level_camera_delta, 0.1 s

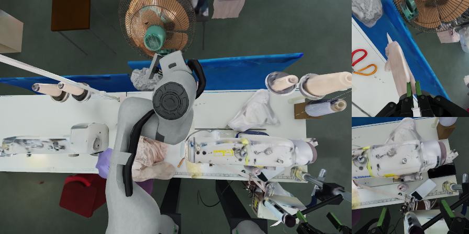R 394 517 -287, 2 88 47, 100 -1 -1, 87. L -10 565 194, 8 89 45, 40 -44 81, 9. Camera 902, -10 99 5, 100 10 0

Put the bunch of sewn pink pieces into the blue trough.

L508507535509502500491
